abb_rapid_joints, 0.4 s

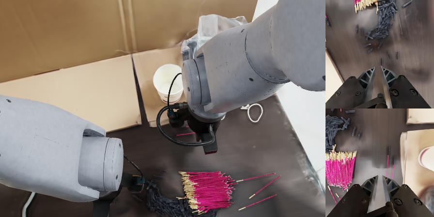R joints 21 -90 -78 -92 90 12 20, 383 -123 41, 0 0 -100, 100 1 0, 9. L joints -22 -80 63 -116 -78 28 -1, 287 92 53, 7 -1 -100, -98 21 -7, 12. Camera 100 7 845, 41 -6 -91, -16 -99 0
T_ROB_R: MoveAbsJ [21.0,-90.5,-78.3,-91.8,90.4,11.7,19.7], vmax, fine, tool0;
T_ROB_R: g_MoveTo 9.0;
T_ROB_L: MoveAbsJ [-21.9,-79.8,63.4,-116.0,-78.2,28.3,-0.8], vmax, fine, tool0;
T_ROB_L: g_MoveTo 12.5;

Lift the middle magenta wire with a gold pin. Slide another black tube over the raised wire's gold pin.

T_ROB_R: MoveAbsJ [27.6,-85.9,-82.3,-104.5,86.9,8.5,13.7], vmax, fine, tool0;
T_ROB_R: g_MoveTo 8.0;
T_ROB_L: MoveAbsJ [-18.7,-81.4,64.7,-111.5,-76.3,26.0,-5.5], vmax, fine, tool0;
T_ROB_L: g_MoveTo 11.5;
